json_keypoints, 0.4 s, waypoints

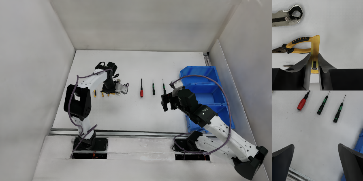R 219 -154 202, 74 38 -55, 45 -89 0, 89. L 328 219 81, 0 -11 -99, -99 13 -2, 14. Camera -165 34 972, 50 0 -87, 1 -100 1
{"right": {"points": [129.8, -198.8, 268.0, 194.3, -105.0, 201.7, 243.4, -202.1, 201.3]}, "left": {"points": [327.7, 232.1, 200.4, 311.2, 221.0, 80.8, 345.1, 216.5, 81.4]}}

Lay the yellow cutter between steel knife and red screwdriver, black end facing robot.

{"right": {"points": [129.8, -198.8, 267.9, 194.2, -104.8, 201.7, 243.5, -202.3, 201.3]}, "left": {"points": [355.1, 180.6, 202.3, 355.1, 165.8, 82.8, 372.0, 176.5, 83.1]}}
